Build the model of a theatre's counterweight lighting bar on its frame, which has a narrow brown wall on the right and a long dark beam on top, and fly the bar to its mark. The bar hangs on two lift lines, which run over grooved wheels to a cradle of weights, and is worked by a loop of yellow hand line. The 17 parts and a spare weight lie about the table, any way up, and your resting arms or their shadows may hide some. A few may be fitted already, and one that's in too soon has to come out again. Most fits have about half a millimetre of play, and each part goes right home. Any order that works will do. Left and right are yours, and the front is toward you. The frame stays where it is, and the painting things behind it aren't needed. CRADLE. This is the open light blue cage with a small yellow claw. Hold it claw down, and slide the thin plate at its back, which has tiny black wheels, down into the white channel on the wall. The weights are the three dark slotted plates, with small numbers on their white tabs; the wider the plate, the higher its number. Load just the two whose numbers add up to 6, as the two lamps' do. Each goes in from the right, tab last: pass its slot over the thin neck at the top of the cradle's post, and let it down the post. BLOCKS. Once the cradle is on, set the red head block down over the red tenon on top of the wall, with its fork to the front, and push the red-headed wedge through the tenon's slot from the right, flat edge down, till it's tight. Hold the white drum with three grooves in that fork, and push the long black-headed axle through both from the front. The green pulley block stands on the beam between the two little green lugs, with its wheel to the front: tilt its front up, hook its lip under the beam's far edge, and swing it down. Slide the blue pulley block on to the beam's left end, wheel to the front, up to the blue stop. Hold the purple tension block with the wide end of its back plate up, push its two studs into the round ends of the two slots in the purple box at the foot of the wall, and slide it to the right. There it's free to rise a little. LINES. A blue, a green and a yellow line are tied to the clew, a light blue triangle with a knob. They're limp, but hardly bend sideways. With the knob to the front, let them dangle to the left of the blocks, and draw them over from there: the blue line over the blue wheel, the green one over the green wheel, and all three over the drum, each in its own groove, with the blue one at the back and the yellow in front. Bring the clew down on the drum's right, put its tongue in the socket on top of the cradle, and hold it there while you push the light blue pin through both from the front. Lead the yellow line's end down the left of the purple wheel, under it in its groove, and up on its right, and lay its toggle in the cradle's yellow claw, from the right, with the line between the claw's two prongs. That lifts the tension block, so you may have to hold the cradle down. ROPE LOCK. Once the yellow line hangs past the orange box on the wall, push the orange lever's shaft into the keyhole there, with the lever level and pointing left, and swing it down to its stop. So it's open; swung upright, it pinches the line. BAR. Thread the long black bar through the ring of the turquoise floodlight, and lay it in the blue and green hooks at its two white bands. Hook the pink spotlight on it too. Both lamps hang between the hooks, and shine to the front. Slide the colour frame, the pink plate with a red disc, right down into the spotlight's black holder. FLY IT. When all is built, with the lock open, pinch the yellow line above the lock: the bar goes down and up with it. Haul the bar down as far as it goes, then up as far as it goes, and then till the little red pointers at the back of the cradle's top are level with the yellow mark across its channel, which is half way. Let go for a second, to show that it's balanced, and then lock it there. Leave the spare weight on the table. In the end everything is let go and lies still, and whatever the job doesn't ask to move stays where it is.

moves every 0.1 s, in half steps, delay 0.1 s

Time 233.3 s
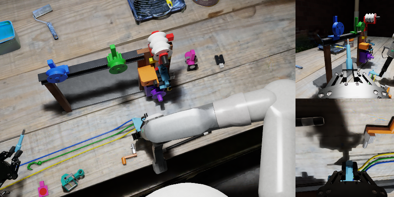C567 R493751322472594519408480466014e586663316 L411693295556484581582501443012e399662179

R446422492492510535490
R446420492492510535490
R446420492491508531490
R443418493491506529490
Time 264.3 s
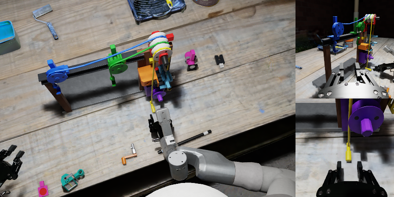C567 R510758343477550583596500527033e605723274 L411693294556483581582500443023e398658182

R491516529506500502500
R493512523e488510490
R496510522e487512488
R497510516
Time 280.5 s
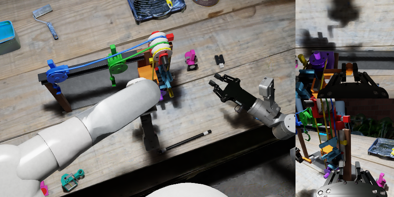C567 R558697352420495560560503580024e635702236 L496718336494596526404502472014e442632268

R530490490508492507500 L509498513
R525492493507494506500 L504500501e515490500
R519494493505494506500 Le511486497
R516496496505496504500
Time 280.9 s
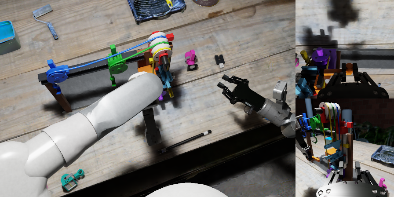C567 R562695349417489554554502584024e635703236 L497718338494596526404502472014e445632269

R515494498505496504500
R515494498503496503500
R514494496503496503500
R512492495505496504500
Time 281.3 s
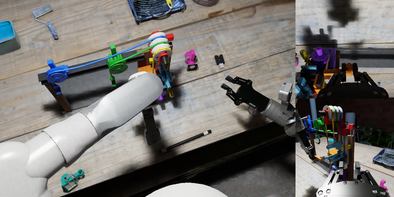C567 R564694347415485551551501586024e634703236 L497718338494596526404502472015e446631269

R508496500
R505498504
hold
hold
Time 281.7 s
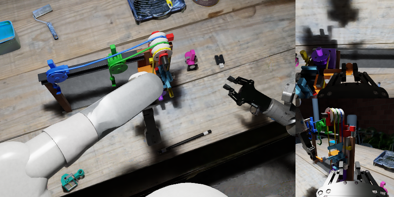C567 R565694347415484550551500586024e634703236 L497718338494597526404502472015e446631269

L499500502
L499500504
L499500504
hold
L499502504
L498502508
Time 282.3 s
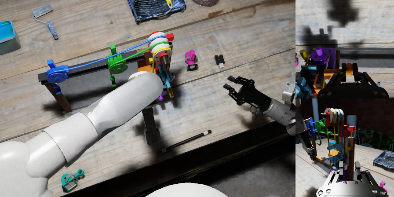C567 R565694347415484550551500586024e634703236 L496718338494596526404502472015e446631269

L497502510
L497502510
L497502511
L496500513
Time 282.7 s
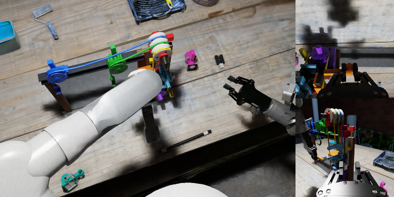C567 R565694347415484550551500586024e634703236 L496718340494597525404502472015e446631269

L497500510e510496501
L496500507
L495500509
L498502508
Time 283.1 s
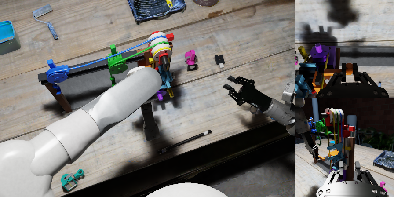C567 R565694347415484550551500586024e634703236 L496718342494597526404502472015e448631269

L496502505
L496502505
L498502506
L498502508
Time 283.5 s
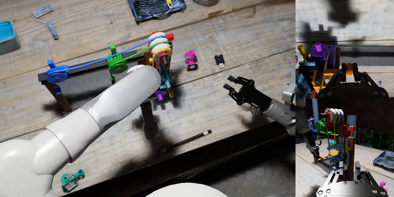C567 R565694347415484550551500586024e634703236 L495718343494596526404502472015e448632270

L495502509
L496502505
hold
hold
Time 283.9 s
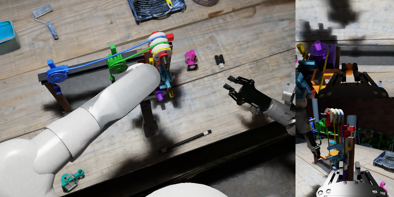C567 R565694347415484550551500586024e634703236 L495718344494596526404502472015e448632270

hold
L496502505
L497500510
L497500510
L495502509
L496502505
